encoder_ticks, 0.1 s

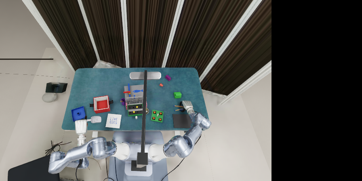R joints 41 -80 -20 -60 -59 55 21, 423 -408 10, -2 56 -83, 100 3 -1, 44, tips -24 93 113, -39 128 134, -34 78 77, -48 82 65, -65 81 58. L joints 16 -70 3 -106 106 110 42, 218 418 230, 64 1 -77, 76 2 64, 36, tips -5 97 119, 12 123 147, 13 81 72, 32 79 72, 49 80 66. Camera -114 24 1347, 48 1 -88, 2 -100 0
2515,1135,1820,1360,1376,2678,2291,44,-24,93,113,-39,128,134,-34,78,77,-48,82,65,-65,81,58,2234,1252,2078,844,3251,3299,2521,36,-5,97,119,12,123,147,13,81,72,32,79,72,49,80,66

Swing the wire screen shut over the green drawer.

2515,1139,1818,1359,1374,2679,2292,50,-23,93,113,-39,127,134,-34,78,77,-48,82,64,-65,81,58,2234,1252,2078,844,3251,3299,2521,40,-5,97,119,12,123,147,13,81,72,32,79,72,49,80,66
